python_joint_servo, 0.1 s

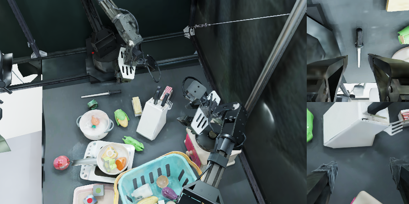R joints -41 33 -29 -131 -83 91, 219 39 201, -51 53 -67, 72 69 0, 47. L joints 32 -22 52 -16 74 -48, 27 309 104, -34 4 -94, -10 -100 -1, 33. Camera 13 -418 1034, 12 53 -84, 98 -22 0
right.servo_j([-0.709, 0.569, -0.512, -2.295, -1.446, 1.588])
right.gripper.move(0.047)
left.servo_j([0.553, -0.386, 0.899, -0.273, 1.287, -0.834])
left.gripper.move(0.033)

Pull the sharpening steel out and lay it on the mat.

right.gripper.move(0.046)
left.servo_j([0.554, -0.385, 0.883, -0.270, 1.286, -0.834])
left.gripper.move(0.034)
